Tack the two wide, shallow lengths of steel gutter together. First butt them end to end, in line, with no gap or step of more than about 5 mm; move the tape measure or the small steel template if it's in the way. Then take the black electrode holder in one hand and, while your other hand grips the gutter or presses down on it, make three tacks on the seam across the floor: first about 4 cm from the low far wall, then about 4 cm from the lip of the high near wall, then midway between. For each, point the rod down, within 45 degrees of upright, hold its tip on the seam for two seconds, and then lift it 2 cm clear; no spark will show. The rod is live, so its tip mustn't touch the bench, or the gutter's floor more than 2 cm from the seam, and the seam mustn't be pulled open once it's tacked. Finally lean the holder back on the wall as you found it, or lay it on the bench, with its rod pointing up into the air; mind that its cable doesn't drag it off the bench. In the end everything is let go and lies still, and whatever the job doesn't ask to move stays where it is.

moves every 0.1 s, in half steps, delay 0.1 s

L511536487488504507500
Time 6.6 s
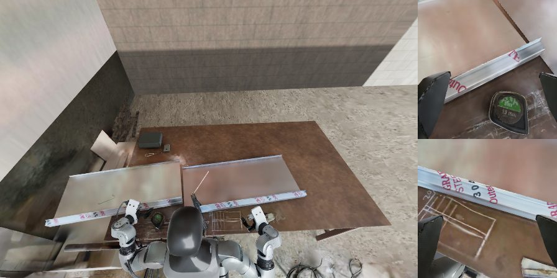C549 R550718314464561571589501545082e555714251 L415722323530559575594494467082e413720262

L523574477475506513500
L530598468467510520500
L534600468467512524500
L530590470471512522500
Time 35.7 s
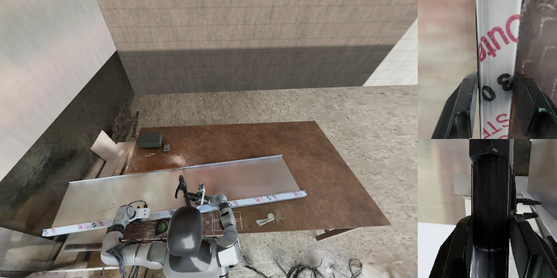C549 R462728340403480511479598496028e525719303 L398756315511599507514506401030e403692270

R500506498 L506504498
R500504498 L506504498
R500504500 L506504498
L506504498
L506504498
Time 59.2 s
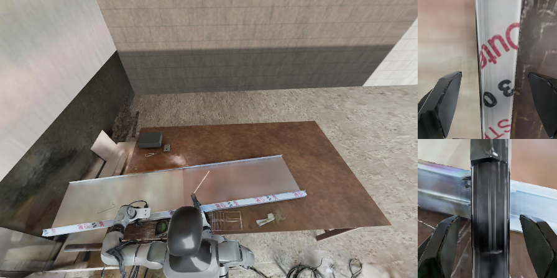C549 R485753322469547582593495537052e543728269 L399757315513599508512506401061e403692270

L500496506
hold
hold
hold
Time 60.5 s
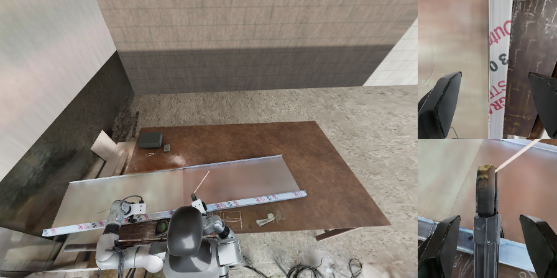C549 R481733330468553578592496540052e527730284 L399738316513599509514507401061e403685266

hold
hold
hold
hold
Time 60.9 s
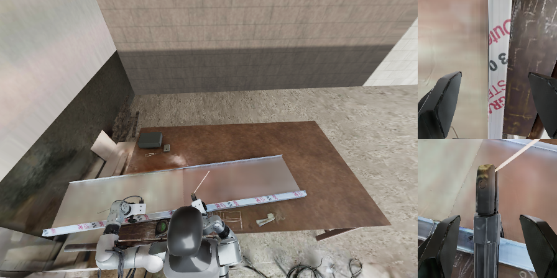C549 R481733330468554578592496540052e527730284 L398739316512599509514507401061e403686266

hold
hold
hold
hold
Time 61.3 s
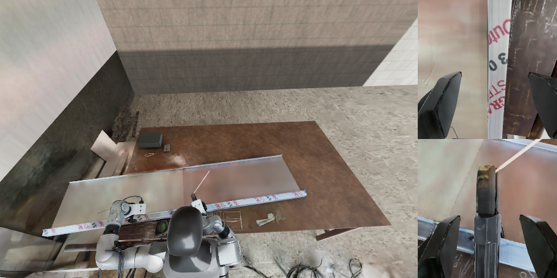C549 R481733330468554578592496540052e527730284 L398739315512599509514507401061e403686266

hold
hold
hold
hold
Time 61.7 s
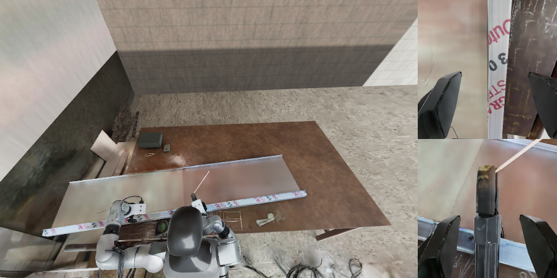C549 R481733330468553578592496540052e527730284 L398739315512599509514507401061e403686266

hold
hold
hold
hold
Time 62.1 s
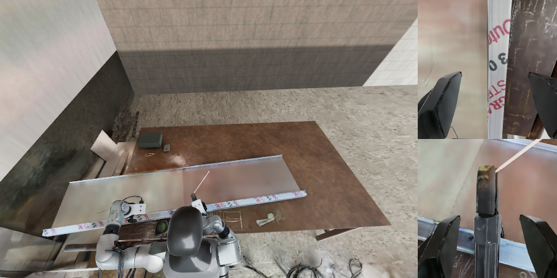C549 R481733330468553578592496540052e527730284 L398739315512599509514507401061e403686266

done
